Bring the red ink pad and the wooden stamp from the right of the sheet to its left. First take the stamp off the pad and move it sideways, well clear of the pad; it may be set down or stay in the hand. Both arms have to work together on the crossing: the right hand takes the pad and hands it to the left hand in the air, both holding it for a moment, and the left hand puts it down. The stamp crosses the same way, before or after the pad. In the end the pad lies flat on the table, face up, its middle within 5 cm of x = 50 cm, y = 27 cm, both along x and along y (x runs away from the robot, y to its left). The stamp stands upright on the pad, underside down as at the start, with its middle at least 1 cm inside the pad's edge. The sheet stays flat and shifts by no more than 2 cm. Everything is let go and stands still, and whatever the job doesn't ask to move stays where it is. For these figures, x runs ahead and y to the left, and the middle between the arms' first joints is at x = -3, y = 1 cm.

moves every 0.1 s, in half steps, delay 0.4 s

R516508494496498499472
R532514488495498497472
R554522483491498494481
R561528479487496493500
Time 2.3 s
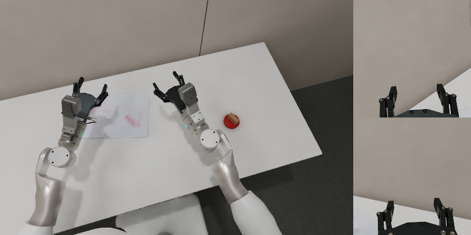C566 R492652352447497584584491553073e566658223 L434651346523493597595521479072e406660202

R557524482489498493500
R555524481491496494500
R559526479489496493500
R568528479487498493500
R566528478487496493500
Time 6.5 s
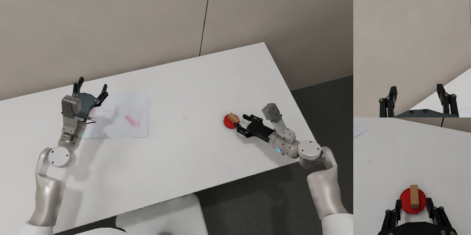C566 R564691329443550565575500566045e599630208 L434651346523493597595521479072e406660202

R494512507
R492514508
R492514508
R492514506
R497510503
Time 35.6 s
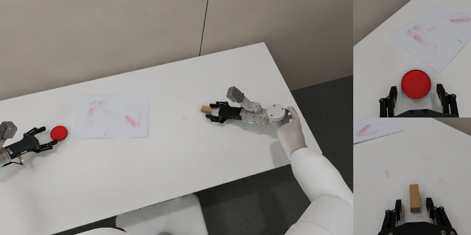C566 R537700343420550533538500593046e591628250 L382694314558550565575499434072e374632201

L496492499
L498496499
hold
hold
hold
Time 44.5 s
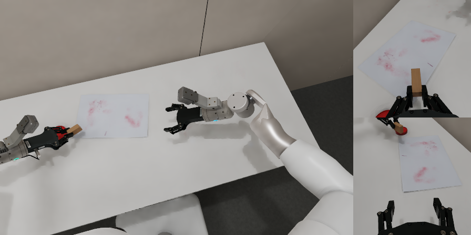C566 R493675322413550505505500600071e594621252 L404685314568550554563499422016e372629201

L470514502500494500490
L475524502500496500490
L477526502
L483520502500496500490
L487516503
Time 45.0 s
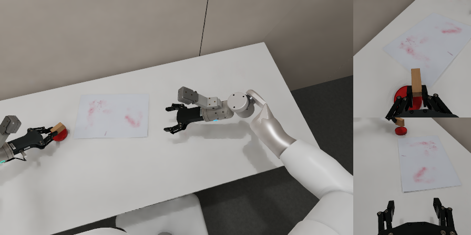C566 R494675322413550505505499600071e594621252 L389687316559550563573500431016e372628199

L492516500
L496516499
L498514501
L498514501
L498514501
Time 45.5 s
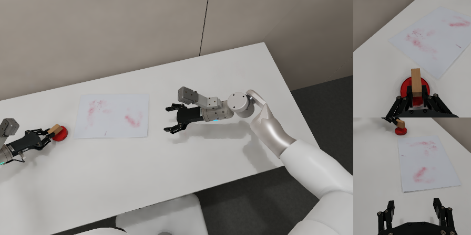C566 R494675322413550505505499600071e594621252 L384692316557550565575500434016e373630201

L498510501
hold
hold
hold
hold
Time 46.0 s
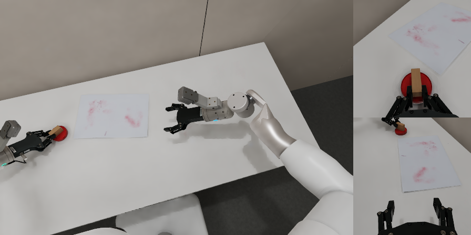C566 R494675322413550505505499600071e594621252 L383696316557550565575500434016e374631203

L502498499500500500540
L501498498500500500540
L497496497500500500540
L495494497500500500530
L487474486500500500517
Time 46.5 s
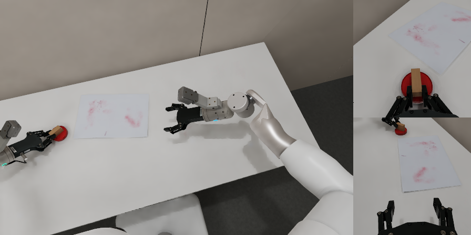C566 R494675322413550505505499600071e594621252 L383696316557550565575500434023e374631203

L479456478500500500508
L467434467
L465424460
L469436467
L479456476
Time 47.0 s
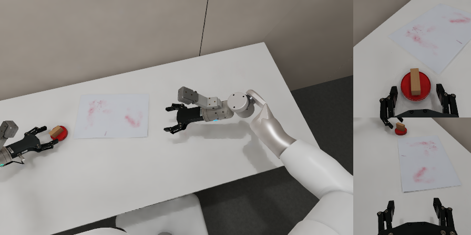C566 R494675322413550505505499600071e594621252 L382693314558550564575499433071e373630201

L493478488
L497492495
hold
hold
hold
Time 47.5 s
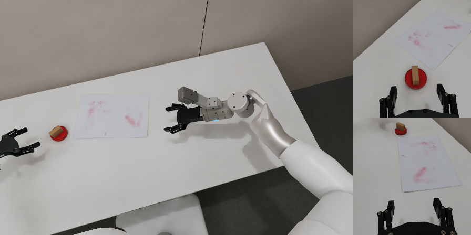C566 R494675322413550505505499600071e594621252 L375679307557550564575500434072e368622193

hold
hold
hold
hold
hold
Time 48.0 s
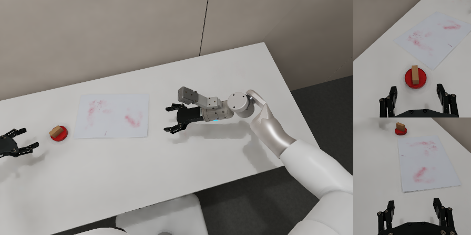C566 R494675322413550505505499600071e594621252 L375679307558550564575500433072e368622192

hold
hold
hold
hold
hold
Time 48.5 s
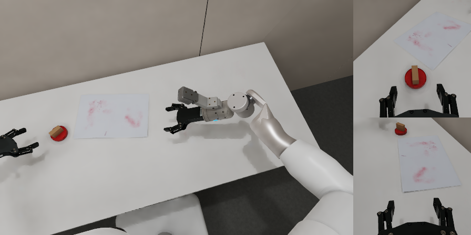C566 R494675322413550505505499600071e594621252 L375679307558550564575500433072e368621192

hold
hold
hold
hold
hold
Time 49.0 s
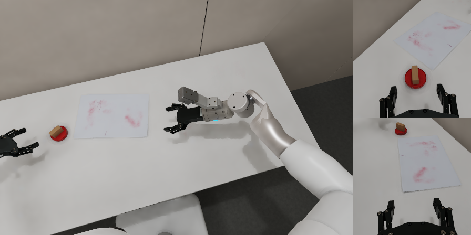C566 R494675322413550505505499600071e594621252 L375679307558550564575500433072e368621192

done
